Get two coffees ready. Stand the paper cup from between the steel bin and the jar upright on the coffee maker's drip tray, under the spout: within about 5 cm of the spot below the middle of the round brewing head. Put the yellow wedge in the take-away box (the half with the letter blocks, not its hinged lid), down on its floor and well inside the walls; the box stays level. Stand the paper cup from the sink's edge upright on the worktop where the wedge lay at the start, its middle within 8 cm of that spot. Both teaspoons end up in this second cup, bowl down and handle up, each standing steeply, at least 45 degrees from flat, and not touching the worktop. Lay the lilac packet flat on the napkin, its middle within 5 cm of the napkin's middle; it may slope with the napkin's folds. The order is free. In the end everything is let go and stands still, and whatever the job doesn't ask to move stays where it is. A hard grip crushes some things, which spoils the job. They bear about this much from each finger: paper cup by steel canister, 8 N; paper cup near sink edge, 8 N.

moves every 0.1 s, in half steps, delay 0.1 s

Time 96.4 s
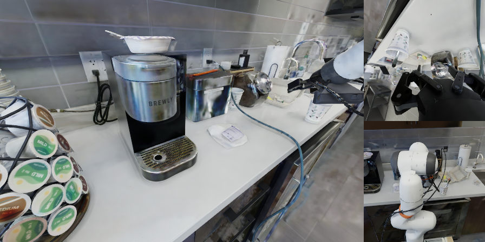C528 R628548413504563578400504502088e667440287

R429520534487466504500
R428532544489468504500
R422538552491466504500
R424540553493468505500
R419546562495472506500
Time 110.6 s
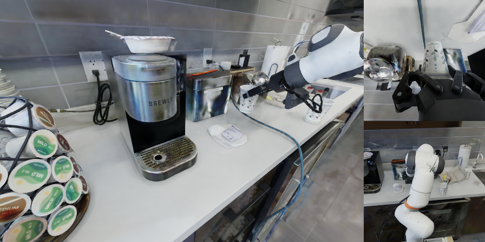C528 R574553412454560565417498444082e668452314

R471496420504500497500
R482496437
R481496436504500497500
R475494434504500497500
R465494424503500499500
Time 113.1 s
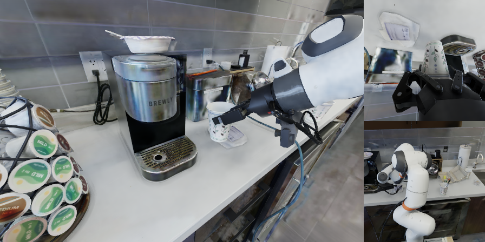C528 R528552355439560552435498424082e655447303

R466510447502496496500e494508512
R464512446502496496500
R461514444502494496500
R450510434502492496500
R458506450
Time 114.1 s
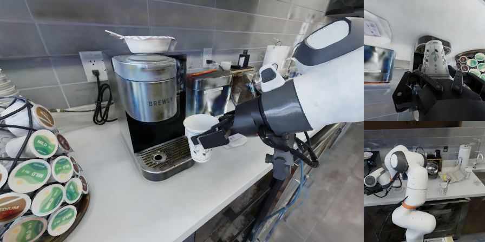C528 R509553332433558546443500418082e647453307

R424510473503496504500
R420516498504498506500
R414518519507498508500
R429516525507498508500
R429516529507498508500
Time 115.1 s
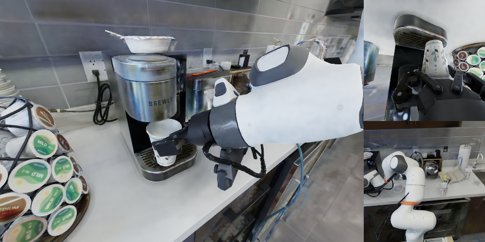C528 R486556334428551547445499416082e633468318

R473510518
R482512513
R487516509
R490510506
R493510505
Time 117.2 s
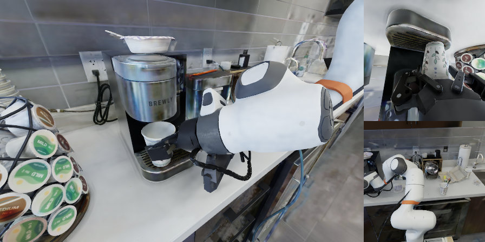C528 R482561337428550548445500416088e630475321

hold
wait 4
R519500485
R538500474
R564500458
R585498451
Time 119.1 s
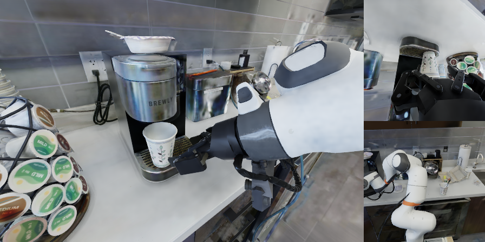C528 R499558323432560542446498416088e640461315

R542488492500502491500
R542488492500502491500
R541488494500504491500
R536488496501504494500
R530490499503504495500
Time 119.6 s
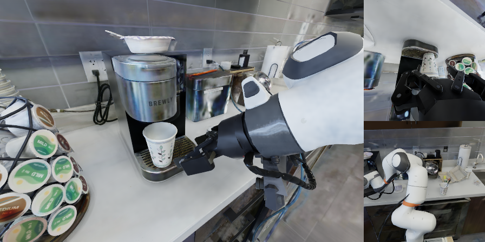C528 R502557321434564540446498416088e642458313

R526494502
R524496501
R523496503
R523496503
R519494503
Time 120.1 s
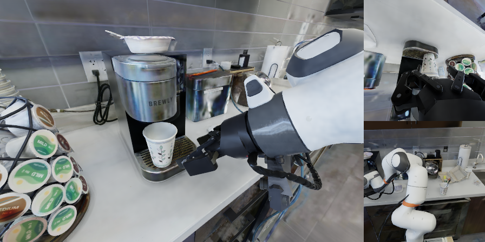C528 R504557320435564541446499416088e643457312

R514492503
R508494502
R504498502
hold
R497504501
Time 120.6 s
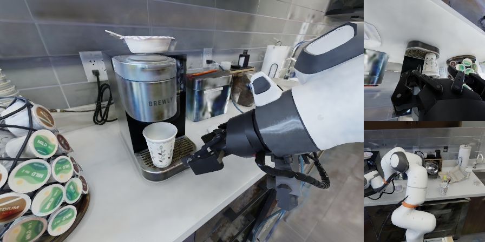C528 R506556321436564543445502416088e644454309

R497504501
R496504500
R496502500
R495502497
R495502497
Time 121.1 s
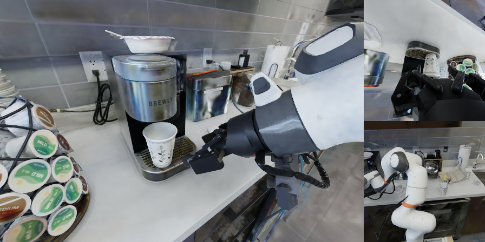C528 R506556321437564543445501417088e644454309

R495500497
R495500497
R495500497
R494500499
R494500499e501508512
R496500500
R496500500
R495500502
R495498502
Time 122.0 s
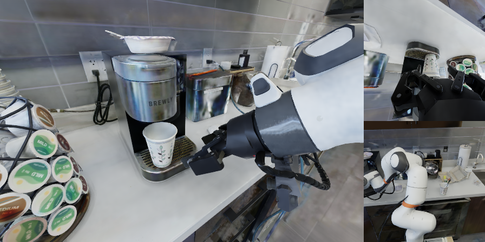C528 R506557320436565542445500417088e644455309

R496498503
R498498504
R500498504
R503500504
hold
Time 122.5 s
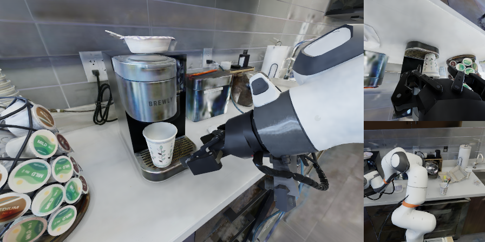C528 R505556321436564542445500417088e644455310

hold
hold
hold
hold
hold
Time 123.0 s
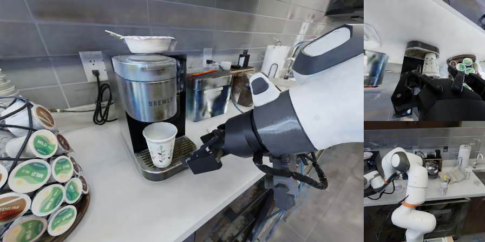C528 R505556321436564542445500417088e644456310

hold
hold
hold
hold
hold
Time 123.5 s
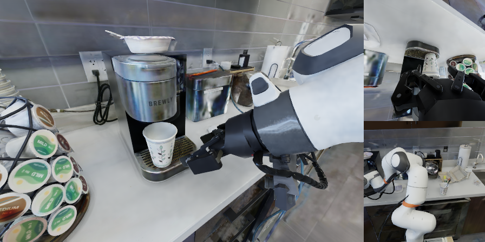C528 R505556321436564542445500416088e644456310

hold
hold
hold
hold
hold
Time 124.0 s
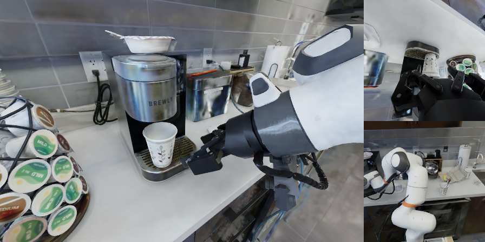C528 R506556321436564542445500416088e644456310

done
